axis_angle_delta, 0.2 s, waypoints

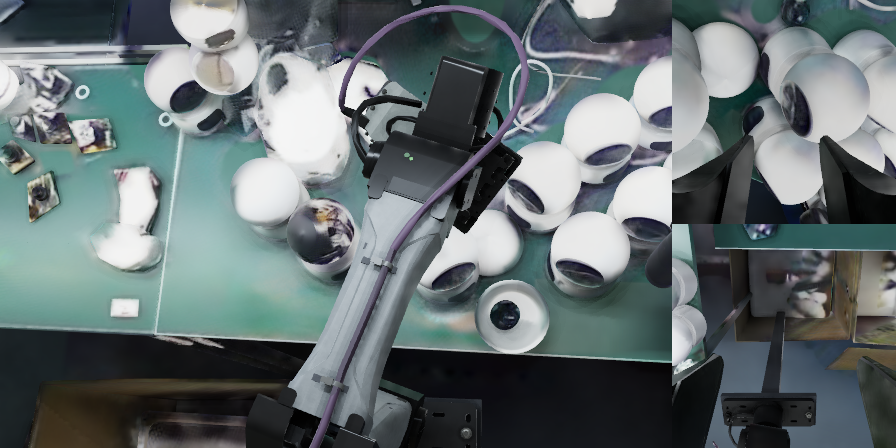R 279 -391 311, 49 -1 -87, -2 -100 0, 87. L 261 229 160, 34 -7 -94, 73 -61 31, 43. Camera -2 215 1060, 23 19 -95, 4 -98 -18

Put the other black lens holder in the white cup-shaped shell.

right position: 0.0 0.0 0.0
left position: 3.5 -1.0 0.8; rotation: -0.76 -0.41 -0.50 6.5; gripper: 4.1
